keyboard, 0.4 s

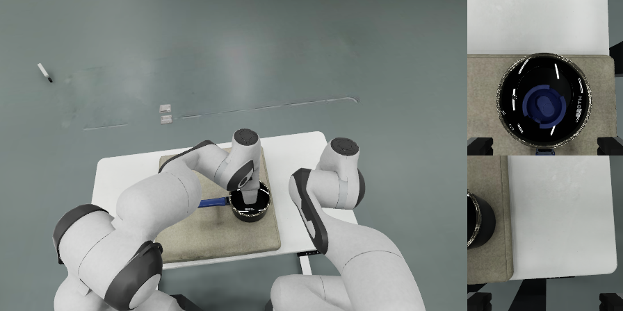R 265 876 407, 0 100 -1, 100 0 5, 78. L 24 918 475, 2 100 0, 10 0 -99, 78. Camera 1177, -2 84 54, 100 2 0

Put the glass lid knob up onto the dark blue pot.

esc
